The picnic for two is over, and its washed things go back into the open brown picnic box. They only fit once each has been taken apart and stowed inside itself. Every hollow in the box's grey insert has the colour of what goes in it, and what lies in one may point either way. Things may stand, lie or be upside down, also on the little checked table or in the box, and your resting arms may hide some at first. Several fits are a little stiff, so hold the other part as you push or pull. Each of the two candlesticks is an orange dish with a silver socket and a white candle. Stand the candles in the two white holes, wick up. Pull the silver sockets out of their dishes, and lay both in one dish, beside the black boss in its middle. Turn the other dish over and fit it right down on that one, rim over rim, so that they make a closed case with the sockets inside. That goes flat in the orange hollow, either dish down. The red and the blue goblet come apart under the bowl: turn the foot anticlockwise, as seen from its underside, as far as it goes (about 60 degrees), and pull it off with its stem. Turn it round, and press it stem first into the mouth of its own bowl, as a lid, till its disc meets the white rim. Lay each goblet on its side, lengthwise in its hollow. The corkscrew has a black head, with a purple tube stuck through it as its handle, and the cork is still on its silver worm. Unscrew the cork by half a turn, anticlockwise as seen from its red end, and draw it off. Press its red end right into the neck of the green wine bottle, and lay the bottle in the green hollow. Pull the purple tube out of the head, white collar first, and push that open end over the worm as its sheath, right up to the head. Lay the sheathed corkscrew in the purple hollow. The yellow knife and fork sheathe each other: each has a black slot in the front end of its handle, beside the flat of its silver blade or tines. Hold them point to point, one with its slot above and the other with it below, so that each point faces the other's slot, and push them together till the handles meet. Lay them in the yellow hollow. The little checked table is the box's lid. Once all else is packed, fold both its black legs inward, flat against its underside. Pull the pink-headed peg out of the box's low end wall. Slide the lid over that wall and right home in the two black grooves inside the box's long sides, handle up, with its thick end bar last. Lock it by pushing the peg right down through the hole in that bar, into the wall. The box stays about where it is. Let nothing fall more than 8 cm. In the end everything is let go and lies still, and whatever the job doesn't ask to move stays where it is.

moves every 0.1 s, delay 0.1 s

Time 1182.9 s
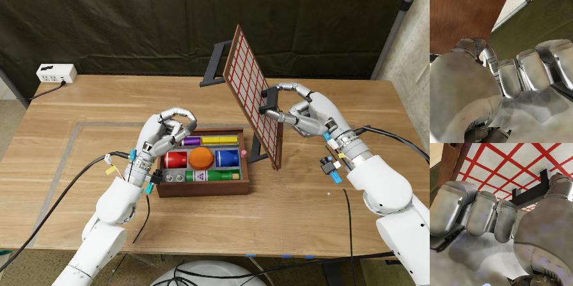C553 R532618370403515517481485403067e606643242 L492632371597476503497499600000e418657254

R480482501504495506490
R475480501505494508490
R468476499506493509490
R480483500504496506490
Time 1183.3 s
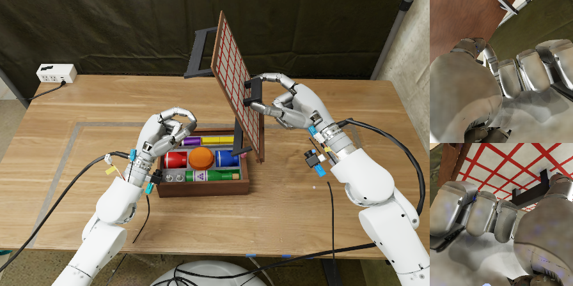C553 R523612370401506510490490401067e602647248 L492632371597476503497499600000e418657254

R483484500503496505490
R483484501503496505490
R481484500504496506490
R485486499503496505490
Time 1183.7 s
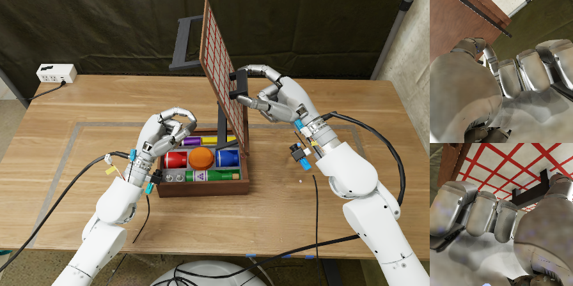C553 R516606370400499504496493400067e599649253 L492632371597476503497499600000e418657254

R488489500502497504490
R492490500502498503490
R493492499502499503490
R494493500502499502490
